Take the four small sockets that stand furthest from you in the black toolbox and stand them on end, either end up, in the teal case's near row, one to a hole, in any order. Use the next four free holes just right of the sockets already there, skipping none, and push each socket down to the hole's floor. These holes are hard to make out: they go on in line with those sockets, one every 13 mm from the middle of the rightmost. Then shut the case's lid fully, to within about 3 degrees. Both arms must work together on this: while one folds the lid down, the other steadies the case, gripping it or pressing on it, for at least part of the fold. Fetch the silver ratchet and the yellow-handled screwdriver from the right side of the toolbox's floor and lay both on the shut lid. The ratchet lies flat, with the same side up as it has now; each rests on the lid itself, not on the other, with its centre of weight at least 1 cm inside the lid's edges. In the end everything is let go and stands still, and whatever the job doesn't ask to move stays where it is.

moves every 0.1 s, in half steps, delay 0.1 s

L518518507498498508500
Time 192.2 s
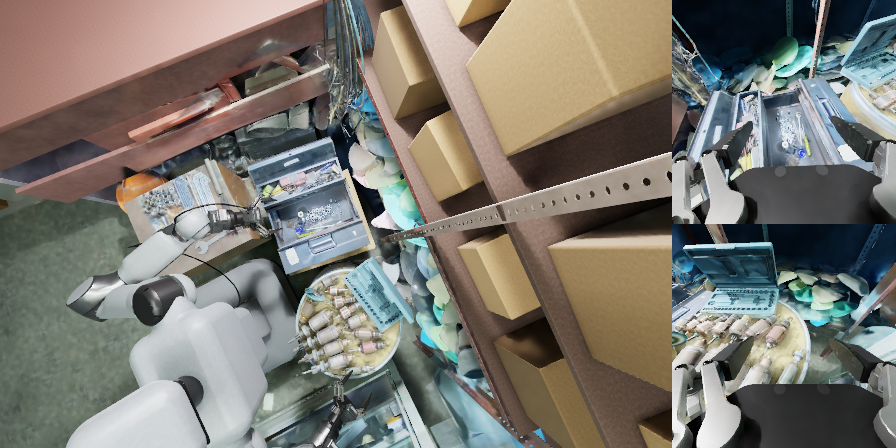C585 R527773135561557554564503423101e392734079 L454773281579559515518500402101e325728213

L537534512495498516500
L565550517495498522494e530544630
L581566524495496528494e519464749
L591576520493500532487
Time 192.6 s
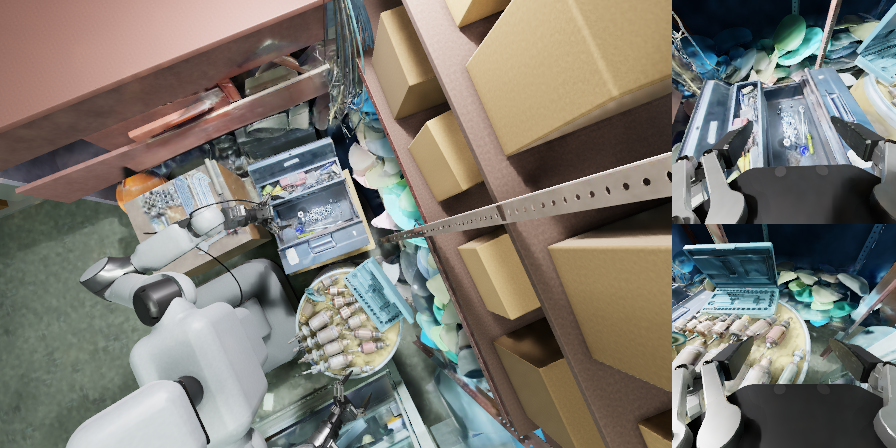C585 R527773135561557554564503423101e392734079 L465781286570569516523499403097e332729237

L587600520490500544487e621390826
L583604528492498546487e670418764
L580594542496496544487e689450691
L568574543498496534487e666458630
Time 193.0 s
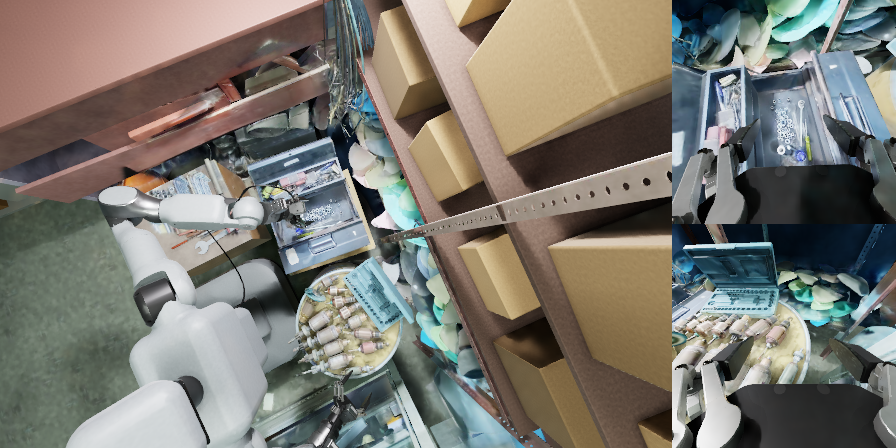C585 R527773135561557554564503423101e392734079 L481798288551585510525496403080e352717283

L558560541501496530487e648464593
L534536538503498520490e595472556
L517514529504500510494e547482526
L503502516
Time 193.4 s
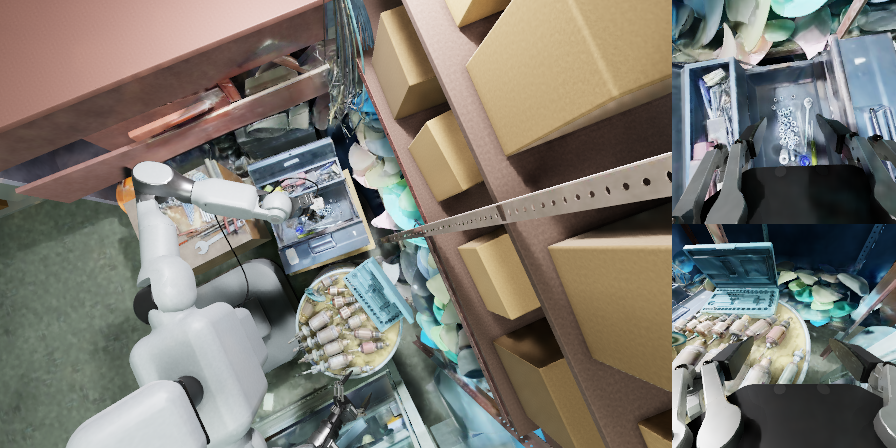C585 R527773135561557554564503423101e392734079 L488805292540591510527498404067e370713296

hold
hold
hold
L524522499500514500494
L550540500500526500494
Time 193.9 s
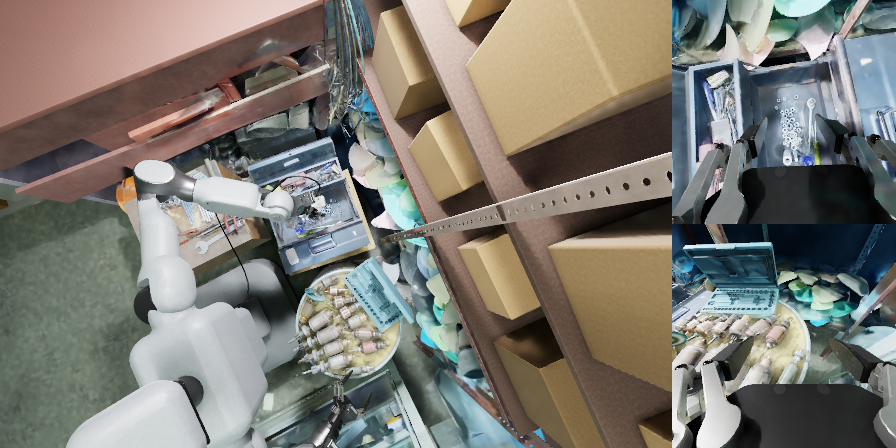C585 R527773135561557554564503423101e392734079 L491806292540591508522499402065e375713298

L574568505502538500487
L592588506502546500487
L564608503500530502487e594538500
L538614504502514502487e574536491
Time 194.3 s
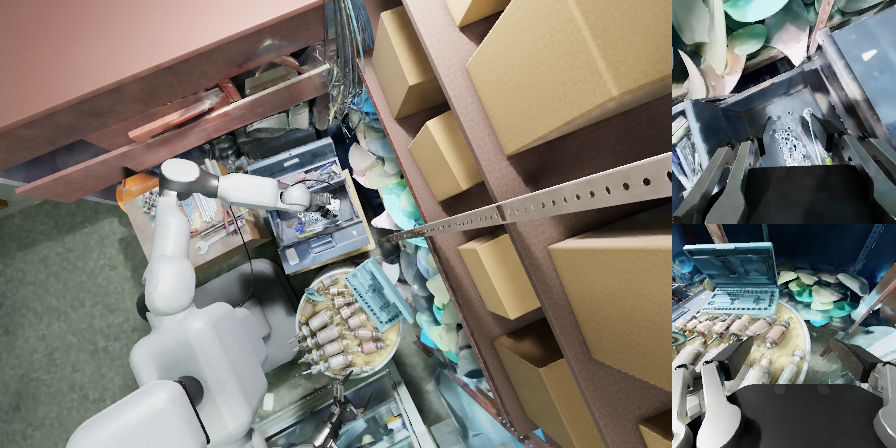C585 R527773135561557554564503423101e392734079 L505820292542591497496499400051e388717299

L510606500502506504489
L502588494500500502493
L498548500
L496520496
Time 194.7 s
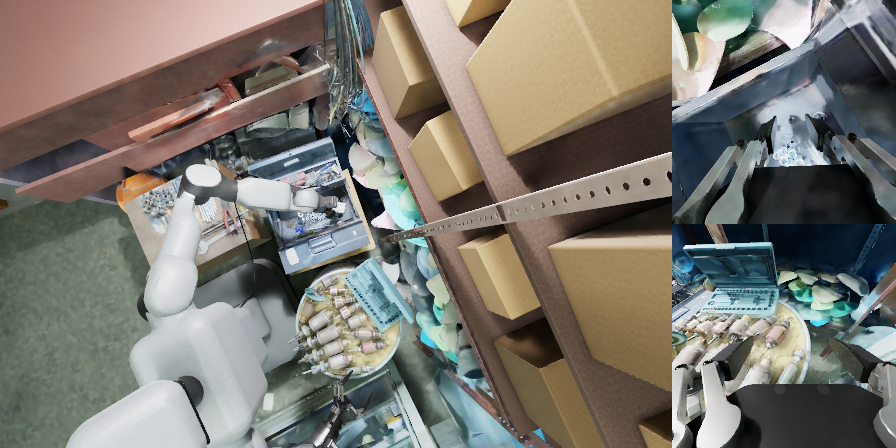C585 R527773135561557554564503423101e392734079 L508838292541591496492499400039e398724297

hold
L504500498
L504500498
L504500498
hold
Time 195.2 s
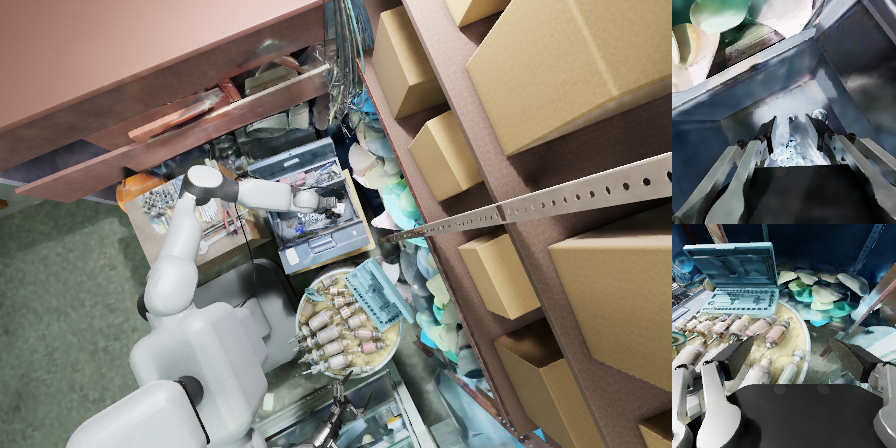C585 R527773135561557554564503423101e392734079 L508839291540591496492499400039e398725297

hold
hold
L500510500500500500494
L502522500500500500494
L500528498500500500487
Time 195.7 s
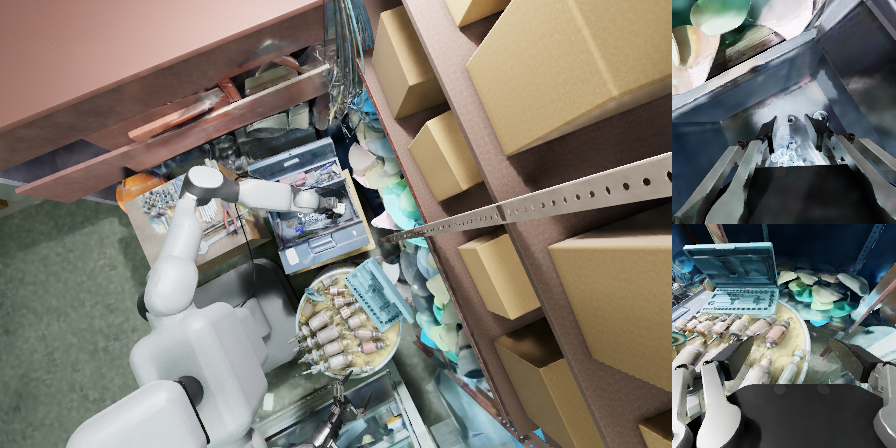C585 R527773135561557554564503423101e392734079 L509840292541591497493500400036e399725296

L496528498500502500488
L496524500500502502491e516496503
L496520500e516492505
L500510502
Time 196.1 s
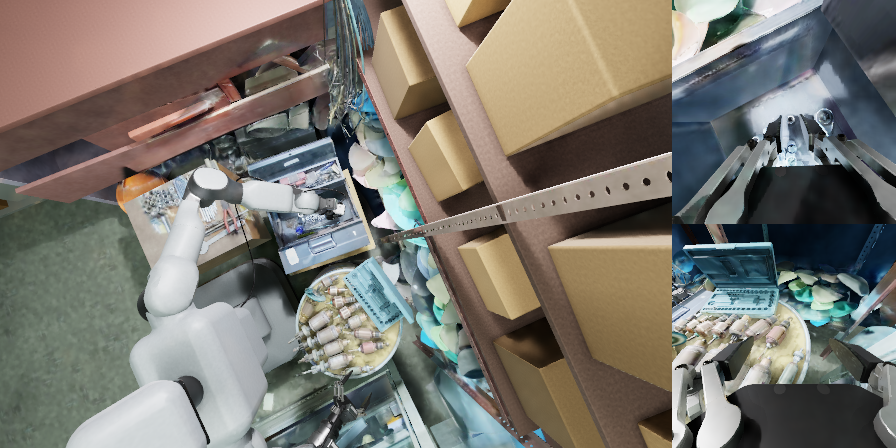C585 R527773135561557554564503423101e392734079 L508846291541591496492499400024e401726296

L500506502
L500504500498498500494
L502502498498500500494
L500500498500500500488e508490504
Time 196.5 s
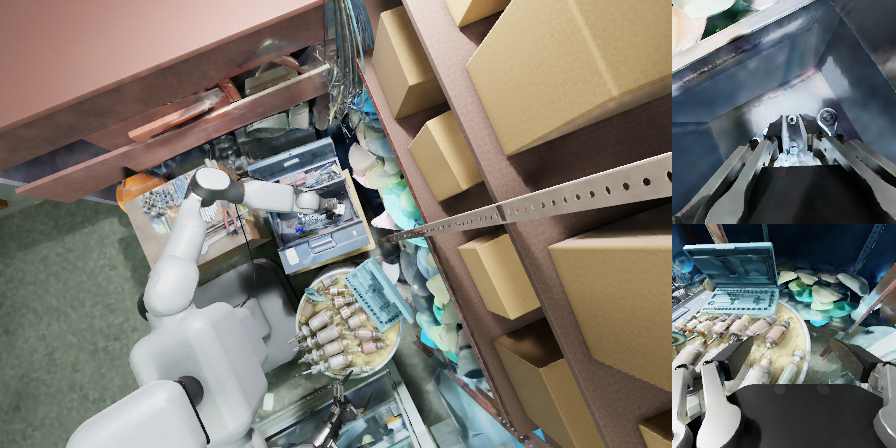C585 R527773135561557554564503423101e392734079 L508847292540591496492499400020e402726296

L500498500500500500489e506490506
L500490500500500500491
L500482502500500500494
L500458500500500500495
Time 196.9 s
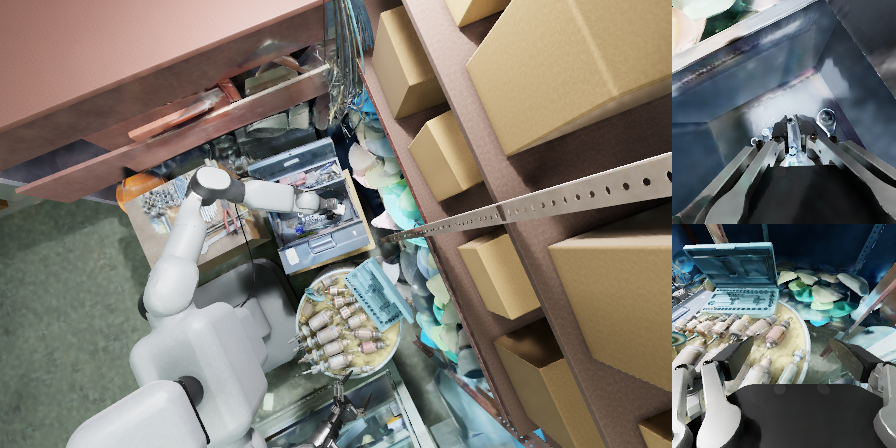C585 R527773135561557554564503423101e392734079 L508846291541591496492499400011e402724297

L500436502500500500495
L502428504500500498504
L502430504
L500458502e495468514
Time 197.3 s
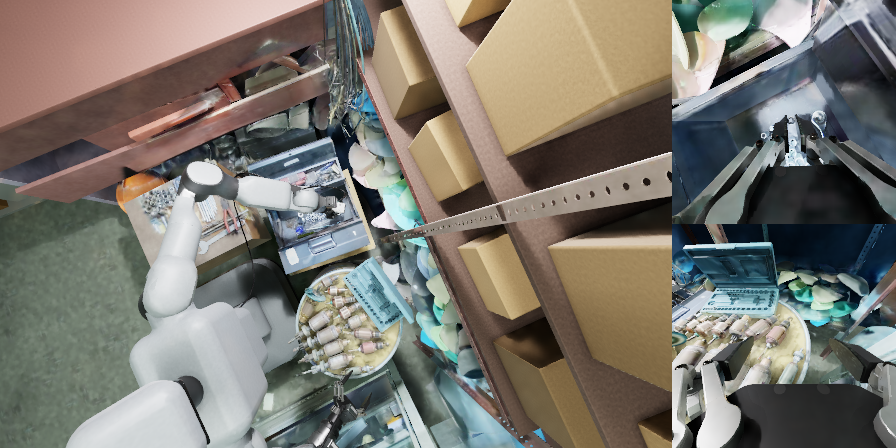C585 R527773135561557554564503423101e392734079 L508834292541591497492500400011e399719299

L502482500e504480508
hold
hold
hold
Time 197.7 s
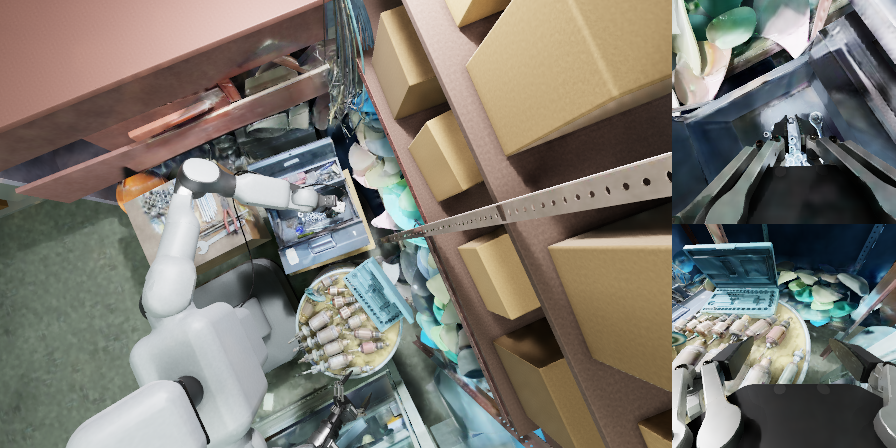C585 R527773135561557554564503423101e392734079 L508832292541591496492500400011e398716301

hold
L498470504
L496442504
L492398496500508502500
L485372479500516502500
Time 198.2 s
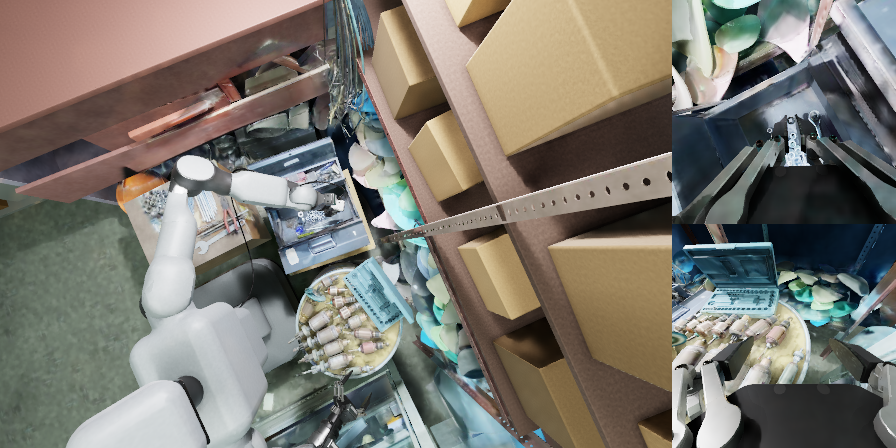C585 R527773135561557554564503423101e392734079 L506821292539592495490499400011e395709303

L484356457502524502500
L477358437504530504500
L484376407506536506500
L493392392508540506500
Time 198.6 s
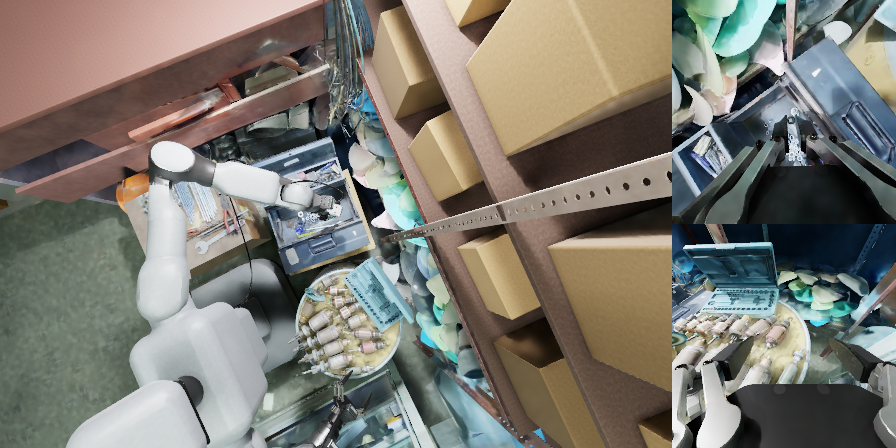C585 R527773135561557554564503423101e392734079 L503797282536593490475499403011e394691306

L512426370508544508500
L526456363506542508500e625410482
L535482355506540508500
L543492358506538508500
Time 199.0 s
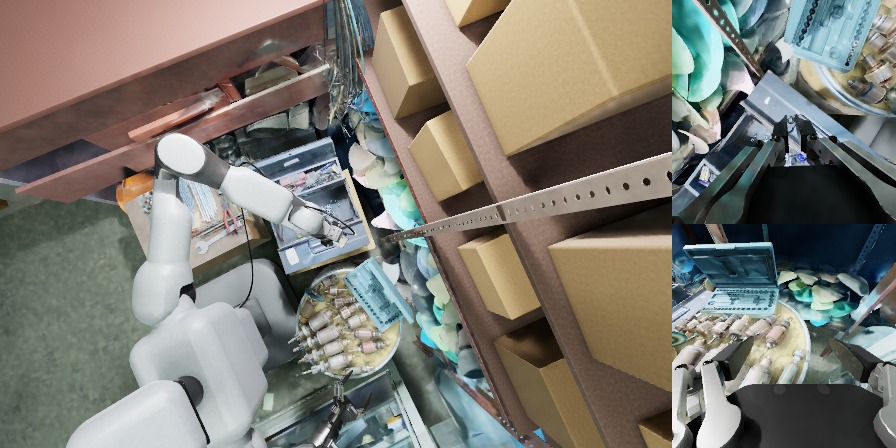C585 R527773135561557554564503423101e392734079 L508783252526595484445501416011e418669303

L545498352506538508500e655460439
L547498354506536506500e652460421
L546508368504532506500
L546518378504530506500
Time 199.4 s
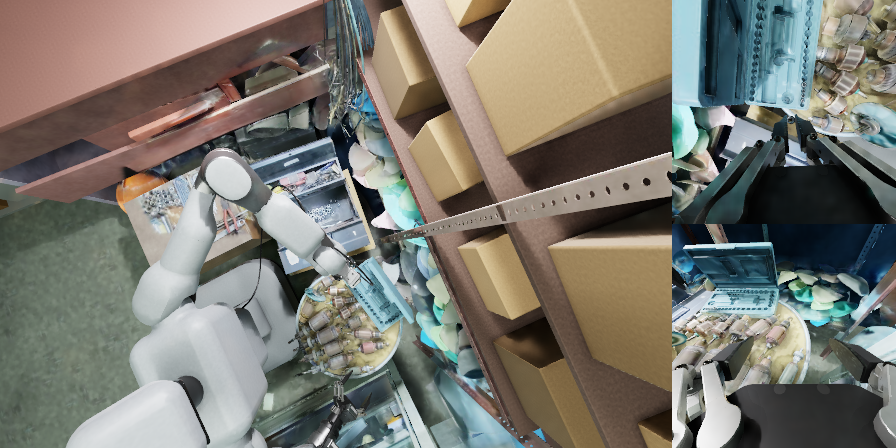C585 R527773135561557554564503423101e392734079 L517783223516597481426500433011e446663291

L534540417502518504500
L522554451502506500500e563514447
L509538484e533502470
L498514498
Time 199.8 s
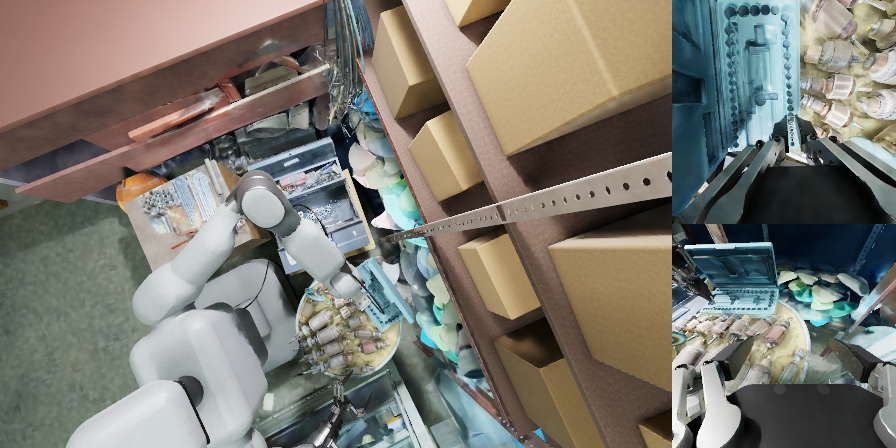C585 R527773135561557554564503423101e392734079 L521791210513597481421499439011e460664280

L502502504
hold
hold
L504508498500500500490
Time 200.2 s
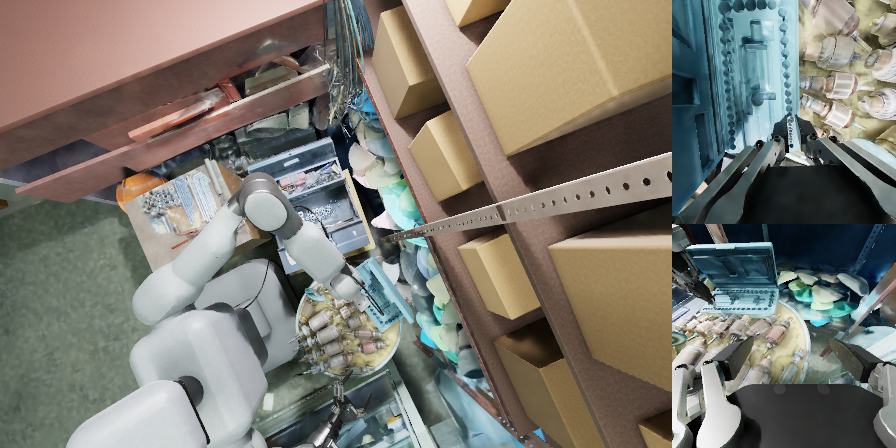C585 R527773135561557554564503423101e392734079 L521791210513597482421499439011e461664279

L506516496
L500518496e519482475
L496516500e517470471
L498510508
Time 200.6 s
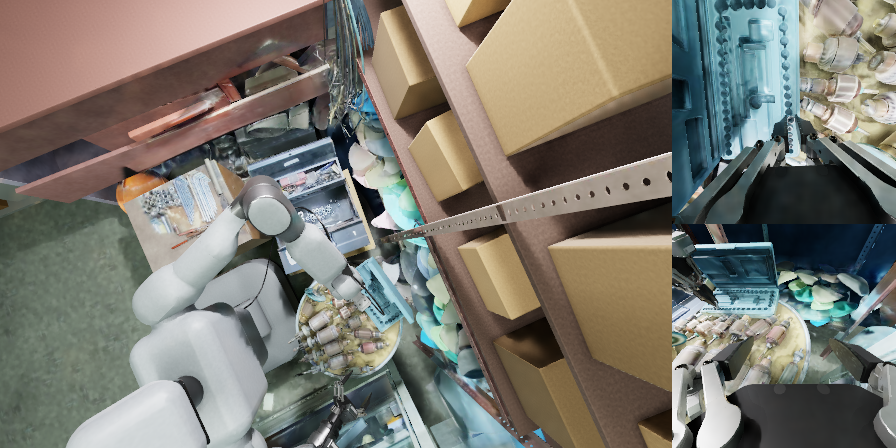C585 R527773135561557554564503423101e392734079 L522794210514597481421499439011e463663276

L498508506
L502506498e511484480
L502508496e515482475
L500508500
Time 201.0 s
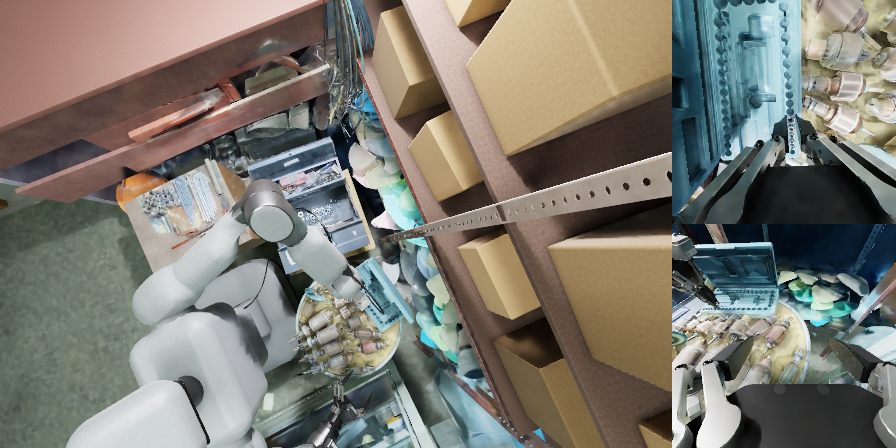C585 R527773135561557554564503423101e392734079 L522795210514597481421499439011e465660274

L500506500
hold
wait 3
L500500500500500500514
L500498500500500500511
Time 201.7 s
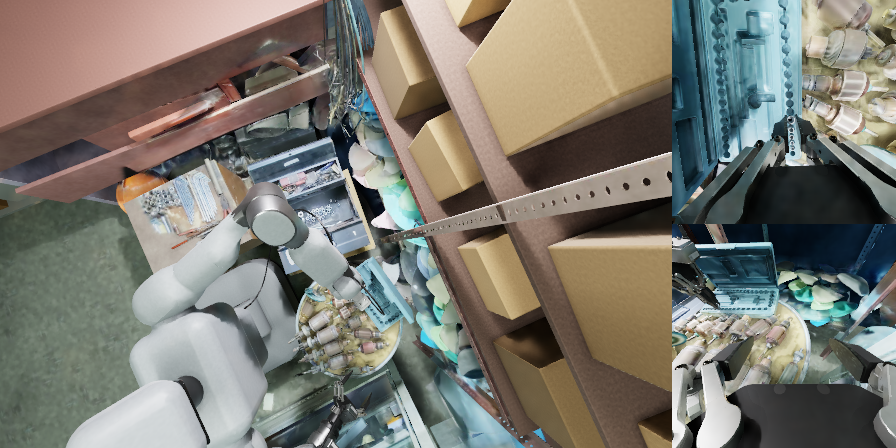C585 R527773135561557554564503423101e392734079 L522796210513597482421499439012e466659272

L498484498500500500508
L498470498
L490476492
L483490487e500480490
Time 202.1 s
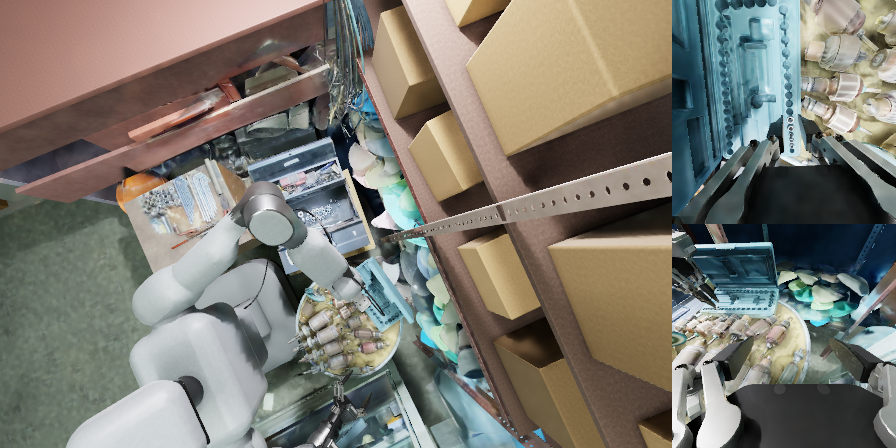C585 R527773135561557554564503423101e392734079 L522793209514597482421500439020e465657272

L482506491e505490488
L492514502
L496516504
L496516502
